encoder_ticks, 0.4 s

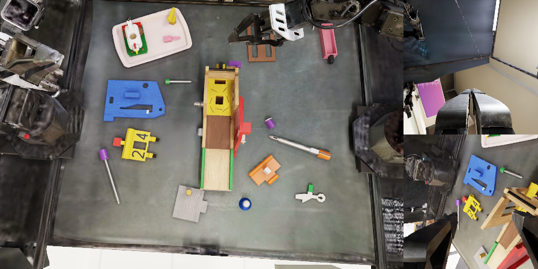R joints -25 -12 23 32 32 24, 140 -37 265, 5 79 -62, 35 -59 -73, 60. L joints -5 -65 56 5 -20 -95, -35 230 485, -12 -87 48, 4 48 88, 0. Camera -225 26 863, 25 2 -97, 5 -100 0
1761,1915,2313,2417,2414,2323,60,1994,1311,2686,2104,1820,970,0

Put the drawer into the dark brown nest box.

1772,1899,2507,2651,2116,2068,60,1994,1311,2686,2104,1820,970,0
